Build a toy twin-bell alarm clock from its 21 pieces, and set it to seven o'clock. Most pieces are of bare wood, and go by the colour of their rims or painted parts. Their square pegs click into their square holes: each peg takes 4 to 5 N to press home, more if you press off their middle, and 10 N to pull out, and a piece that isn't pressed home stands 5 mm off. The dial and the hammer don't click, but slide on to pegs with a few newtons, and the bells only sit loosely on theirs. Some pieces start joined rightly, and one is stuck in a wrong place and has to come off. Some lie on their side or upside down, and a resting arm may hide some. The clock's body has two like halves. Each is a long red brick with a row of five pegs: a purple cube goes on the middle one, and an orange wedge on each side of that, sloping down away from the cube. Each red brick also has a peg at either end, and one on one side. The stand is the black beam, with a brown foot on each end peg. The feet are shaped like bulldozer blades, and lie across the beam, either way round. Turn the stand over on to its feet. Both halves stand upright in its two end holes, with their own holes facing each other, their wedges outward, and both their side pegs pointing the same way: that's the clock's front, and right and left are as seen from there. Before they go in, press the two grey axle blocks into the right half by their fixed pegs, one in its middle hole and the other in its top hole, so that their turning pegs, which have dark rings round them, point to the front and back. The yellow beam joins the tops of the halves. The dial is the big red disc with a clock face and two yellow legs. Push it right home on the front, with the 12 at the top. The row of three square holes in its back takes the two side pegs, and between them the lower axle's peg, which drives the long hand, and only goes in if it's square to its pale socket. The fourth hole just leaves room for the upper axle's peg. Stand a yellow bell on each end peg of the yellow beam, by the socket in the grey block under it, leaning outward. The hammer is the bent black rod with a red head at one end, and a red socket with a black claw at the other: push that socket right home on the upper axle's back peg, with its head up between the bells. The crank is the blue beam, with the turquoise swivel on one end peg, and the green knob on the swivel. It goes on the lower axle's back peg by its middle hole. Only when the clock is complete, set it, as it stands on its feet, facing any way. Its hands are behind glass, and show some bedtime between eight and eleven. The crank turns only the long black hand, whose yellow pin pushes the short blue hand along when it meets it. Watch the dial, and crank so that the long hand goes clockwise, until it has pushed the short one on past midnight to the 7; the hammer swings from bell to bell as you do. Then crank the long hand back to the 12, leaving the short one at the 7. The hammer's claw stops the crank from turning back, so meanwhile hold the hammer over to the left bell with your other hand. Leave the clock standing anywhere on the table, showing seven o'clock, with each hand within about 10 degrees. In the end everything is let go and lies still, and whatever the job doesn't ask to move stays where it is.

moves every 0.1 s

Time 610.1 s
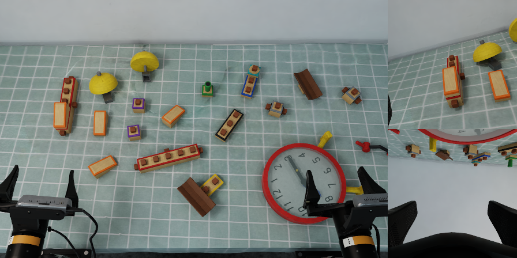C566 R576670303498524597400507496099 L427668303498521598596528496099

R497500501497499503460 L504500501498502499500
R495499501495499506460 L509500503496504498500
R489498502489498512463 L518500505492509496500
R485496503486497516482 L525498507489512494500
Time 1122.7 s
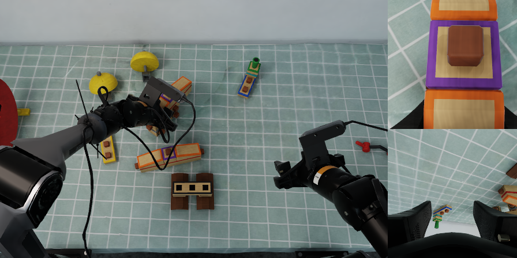C566 R556678311480582553406499465058 L485702355534582546580500440031

L491551472485501506490
L494532484491501504490
L498512494497500501490
L501501501501500500490
L503493506504500499490
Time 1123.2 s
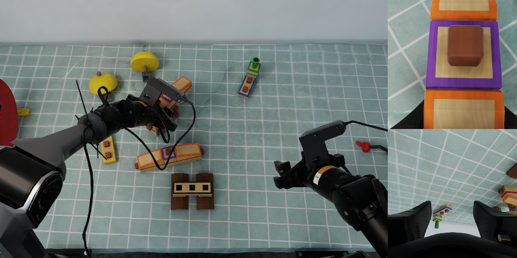C566 R556678311480582553406499465058 L485702355534582546580500440031

L502497503
L502498503
L502498503
L502498503
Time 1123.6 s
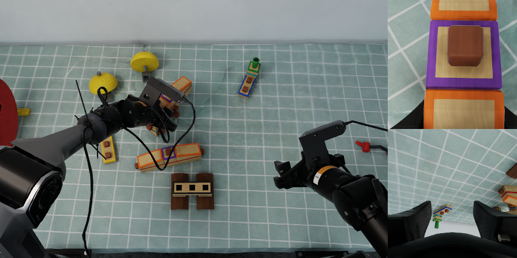C566 R556678311480582553406499465058 L485702355534582546580500440031

L502498503
L502498503
L502498503
L502498503
L502498503
L501498503
L501499503
L500499503
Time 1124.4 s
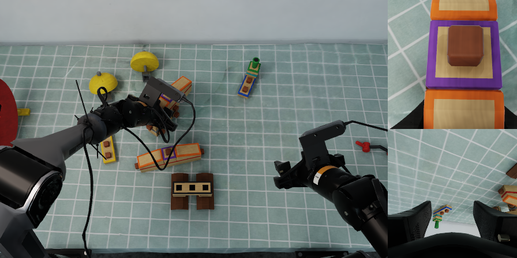C566 R556678311480582553406499465058 L485702355534582546580500441031

L500498503
L500499503
L500499503
L501499502
L501499502
L500499503
L500499503
L500499503
L500499502
L500499502
L500499503
L500499503
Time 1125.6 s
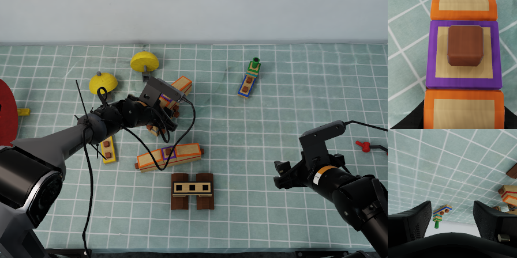C566 R556678311480582553406499465058 L485702355535581547580500440031

L500499502
L500494501
L500489500500500500490
L499488500502500498490
L500486501505500496490
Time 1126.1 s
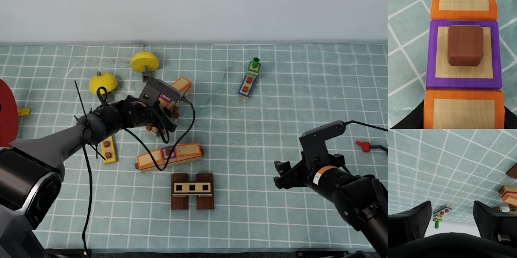C566 R556678311480582553406499465058 L485701354535582546580499440031

L501488502506500496490
L499490505505499498490
L499492507504499499490
L499493506504499499490
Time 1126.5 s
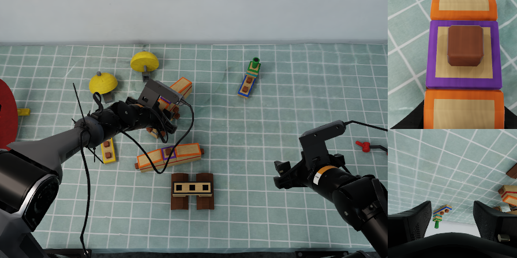C566 R556678311480582553406499465058 L486701353537580547580498440031

L499493506504500499490
L499493505503499500490
L499492506
L499492505
